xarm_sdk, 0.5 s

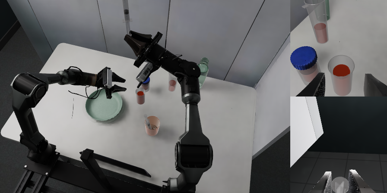R 320 -23 558, 21 94 27, -98 18 12, 17. L 376 55 174, 36 -82 -45, -91 -41 1, 37. Camera -209 -231 1119, 50 15 -85, 29 -96 0
right.set_servo_cartesian([319.8, -23.2, 557.9, 23.7, 72.8, 102.3])
right.set_gripper_position(150)
left.set_servo_cartesian([375.7, 55.0, 173.6, 178.9, -63.5, -65.1])
left.set_gripper_position(339)

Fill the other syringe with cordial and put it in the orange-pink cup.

right.set_servo_cartesian([307.4, -47.9, 498.8, 68.4, 39.7, 139.4])
right.set_gripper_position(0)
left.set_servo_cartesian([375.6, 55.1, 173.4, 179.0, -63.5, -65.2])
left.set_gripper_position(349)
